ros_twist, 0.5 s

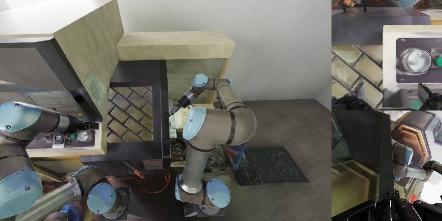R 418 -56 637, -54 76 -35, -55 -1 83, 8. L 258 340 762, 49 -2 -87, 2 100 -1, 87. Camera -108 -28 1266, 68 -2 -74, -4 -100 -1

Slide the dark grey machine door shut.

right_twist: {linear: {x: 0.002, y: -0.060, z: 0.000}, angular: {x: 0.00, y: 0.00, z: 0.00}}
right_gripper: {position: 0.000}
left_twist: {linear: {x: 0.000, y: 0.000, z: 0.000}, angular: {x: 0.00, y: 0.00, z: 0.00}}
left_gripper: {position: 0.088}
